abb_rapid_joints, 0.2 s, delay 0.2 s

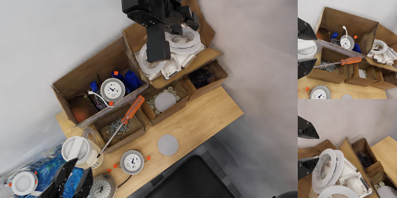R joints -131 -20 150 -85 -21 -12 87, 478 -291 286, -14 -60 -79, 57 60 -56, 40. L joints 45 65 28 -157 13 33 -30, 340 157 243, 54 -59 -60, -83 -23 -51, 39. Camera 236 30 816, 24 -20 -95, -60 -80 1
T_ROB_R: MoveAbsJ [-131.3,-20.1,149.6,-85.0,-20.7,-11.8,87.1], vmax, fine, tool0;
T_ROB_R: g_MoveTo 39.7;
T_ROB_L: MoveAbsJ [45.2,65.1,28.4,-156.8,12.6,32.6,-30.1], vmax, fine, tool0;
T_ROB_L: g_MoveTo 39.2;

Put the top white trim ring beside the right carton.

T_ROB_R: MoveAbsJ [-128.9,-20.7,157.2,-82.1,-24.4,-8.3,83.4], vmax, fine, tool0;
T_ROB_R: g_MoveTo 38.0;
T_ROB_L: g_MoveTo 40.0;
